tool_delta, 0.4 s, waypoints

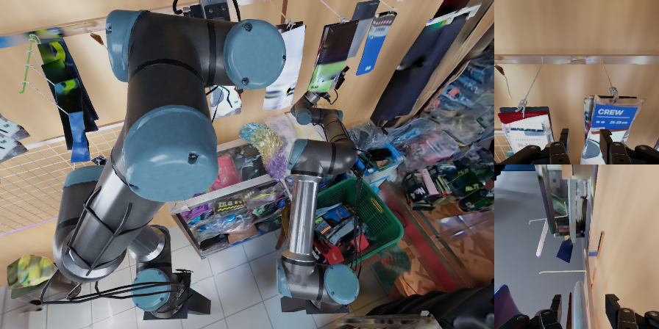R 452 705 1009, 60 -76 24, -36 1 93, 51. L -82 333 503, -30 53 79, 93 0 36, 38. Camera 1092, 1 84 54, 100 -1 0

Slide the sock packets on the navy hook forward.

R469499536499500499499 L500499500500501500501
